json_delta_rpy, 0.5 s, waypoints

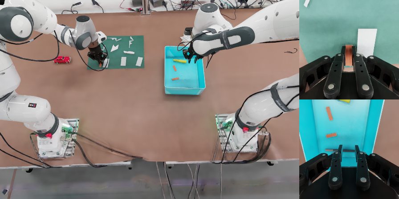R 338 -274 183, 0 0 -100, -2 -100 0, 29. L 483 314 20, -5 -1 -100, -10 -100 2, 13. Camera -305 -22 1028, 43 0 -90, -3 -100 -2

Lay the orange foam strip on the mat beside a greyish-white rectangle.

{"right": {"position": {"x": 0.0, "y": -0.2, "z": 0.3}, "rotation": {"roll": 0.3, "pitch": 0.1, "yaw": 0.3}}, "left": {"position": {"x": 10.6, "y": 0.2, "z": 3.3}, "rotation": {"roll": 0.6, "pitch": -2.5, "yaw": 0.4}, "grip": 0.00}}
